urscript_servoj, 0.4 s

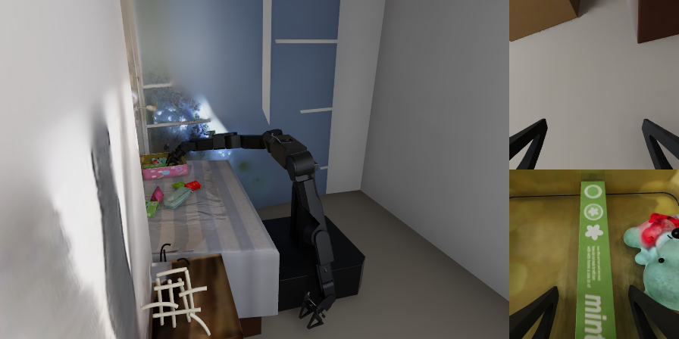R joints -71 55 69 -44 -77 16 38, 746 -538 37, 73 5 -68, 7 -100 0, 72. L joints -8 -19 7 1 -4 0 59, 156 455 -492, 79 20 -58, 0 -95 -32, 99. Torso joints 253. Base. Camera 717 1547 796, -25 -90 -37, -96 26 0
servoj([-1.2424, 0.9524, 1.2104, -0.7666, -1.3520, 0.2794, 0.6707]) # right
rq_move(72) # right
servoj([-0.1458, -0.3314, 0.1222, 0.0101, -0.0747, -0.0065, 1.0364]) # left
rq_move(2) # left
set_torso([0.253])
set_base([0.000, 0.000, 0.0000])

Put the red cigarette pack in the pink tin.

servoj([-1.3257, 1.0065, 1.2086, -0.9310, -1.3520, 0.1797, 0.8101]) # right
rq_move(71) # right
set_base([0.000, 0.000, 0.0002])
